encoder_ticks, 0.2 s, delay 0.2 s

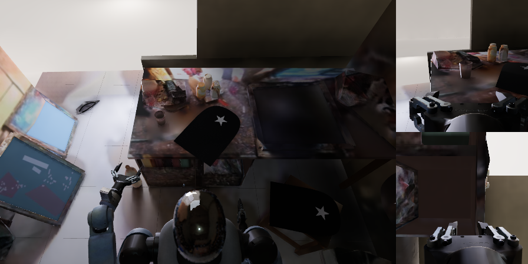R joints -114 66 18 108 -70 -17 43, 277 -245 545, 100 0 -2, 2 1 100, 37. L joints 95 -64 -72 -136 -39 35 25, 415 329 772, 93 -25 -26, -26 -97 0, 103. Camera -103 10 1832, 56 -2 -83, -3 -100 1
750,2801,2258,3275,1253,1852,2539,37,3130,1317,1228,504,1604,2446,2331,103

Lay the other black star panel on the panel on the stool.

887,2787,2194,3358,1189,1840,2343,37,3130,1317,1228,504,1604,2446,2331,103
